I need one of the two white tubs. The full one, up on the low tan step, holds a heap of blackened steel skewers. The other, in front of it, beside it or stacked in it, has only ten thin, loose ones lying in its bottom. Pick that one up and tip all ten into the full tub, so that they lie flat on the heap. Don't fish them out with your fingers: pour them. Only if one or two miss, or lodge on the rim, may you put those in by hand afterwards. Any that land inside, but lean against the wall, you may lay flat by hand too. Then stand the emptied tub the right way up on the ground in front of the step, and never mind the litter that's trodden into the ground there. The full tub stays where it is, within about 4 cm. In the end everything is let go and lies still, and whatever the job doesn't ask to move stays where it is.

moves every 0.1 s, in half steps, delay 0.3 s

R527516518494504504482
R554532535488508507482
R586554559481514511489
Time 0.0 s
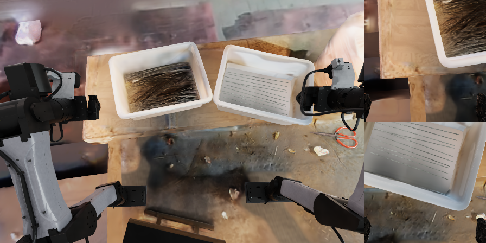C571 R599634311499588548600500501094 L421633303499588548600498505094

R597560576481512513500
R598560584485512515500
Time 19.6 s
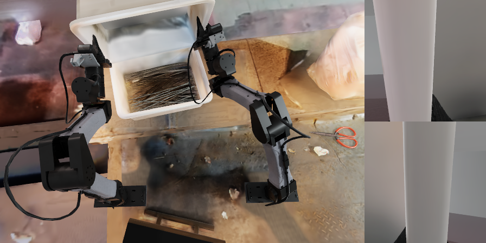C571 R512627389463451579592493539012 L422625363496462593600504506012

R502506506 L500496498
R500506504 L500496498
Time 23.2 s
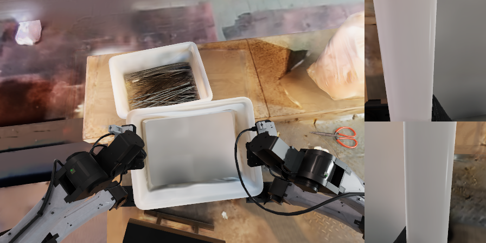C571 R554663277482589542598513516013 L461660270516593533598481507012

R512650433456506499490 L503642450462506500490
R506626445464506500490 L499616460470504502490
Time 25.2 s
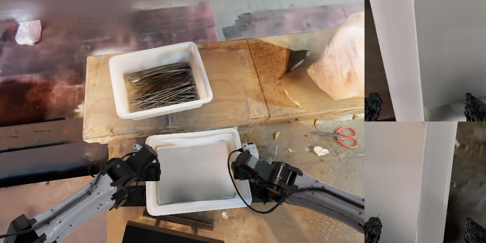C571 R558699269482594531598514516075 L465696260525596510597474502075

R541450481478502497500 L433440512501498520500
R522478469474498502500 L450468499499502518500
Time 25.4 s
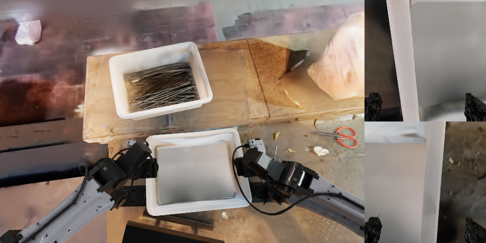C571 R559691272481591536598515513075 L463688264526595516596473504075

R503494460474496508500 L466484494497502514500
R491506454473496512500 L477498489497500512500
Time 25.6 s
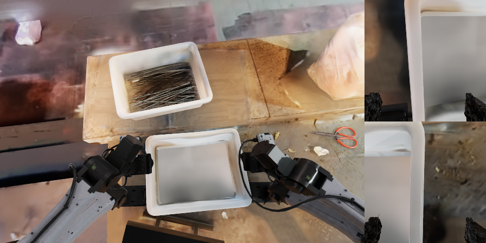C571 R566683276487591539599510510075 L458680267523595520597475505075

R485506457475500514500 L482498495499498510500
R483506459475502516500 L484496499501496508500
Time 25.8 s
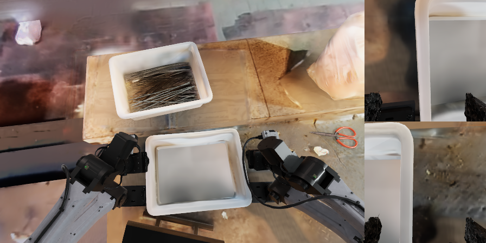C571 R568681276489591539599507511075 L456679266522596520597477504075

R483504461475504518500 L482496501501494508500
R482504465479504517500 L486494501501496508500
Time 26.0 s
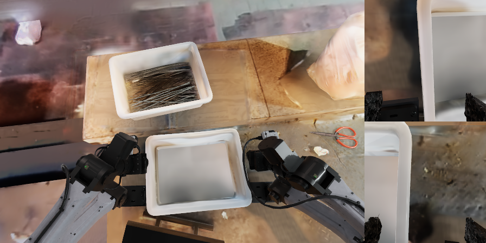C571 R568682276490592538599506512075 L456679266521596519598478503075

R482502473483506515500 L488496503502496506500
R483502479487504513500 L490498505502496506500
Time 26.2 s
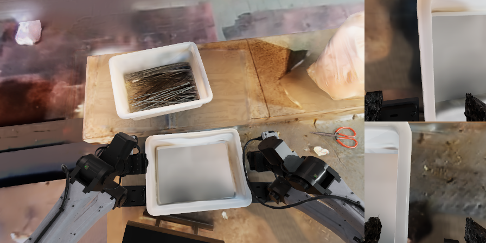C571 R568682275489593536599506513075 L456679266521596518598478503075

R485500485491502511500 L494500502
R489500491495500508500
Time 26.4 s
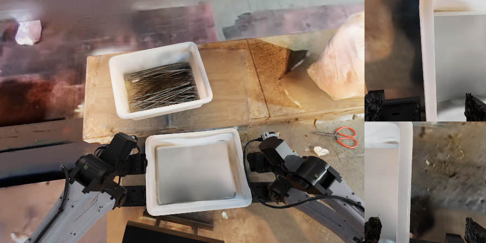C571 R568682273488594532599509511075 L455678266519596519598480503075

R492500497
R496500500
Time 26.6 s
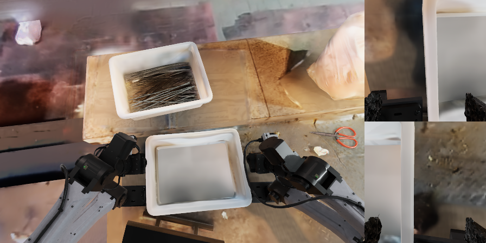C571 R567682271486594530599512509075 L454679266517597519598482504075

hold
hold
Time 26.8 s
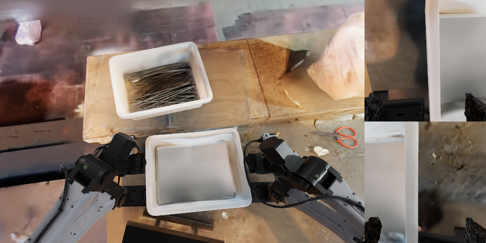C571 R566682271484594529599514509075 L454679266517597520598482504075

hold
hold
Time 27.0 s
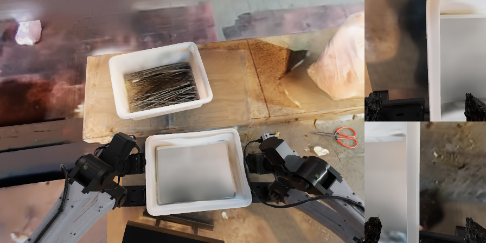C571 R566682271484594528599514509075 L454679266517597520598482504075

hold
hold
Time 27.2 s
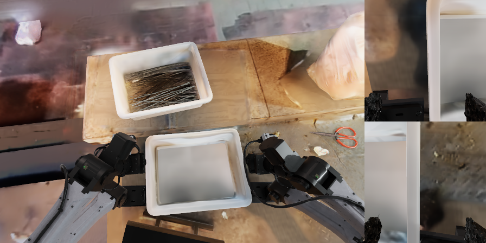C571 R566682271483594528599515509075 L454678266517597520598482505075

hold
hold
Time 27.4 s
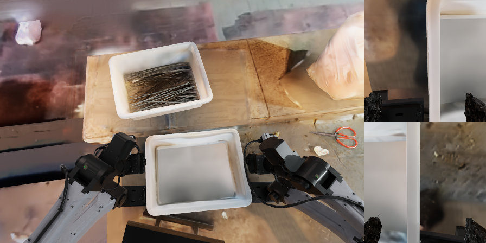C571 R566682271483594528599515509075 L454678266517597520598482505075

hold
hold
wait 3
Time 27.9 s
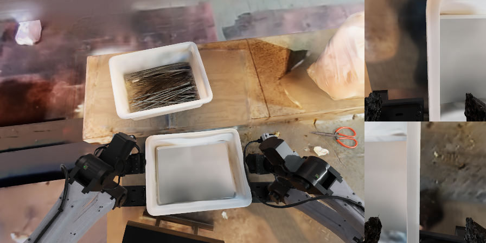C571 R566682271483594528599514509075 L454678266517597520598482505075

done
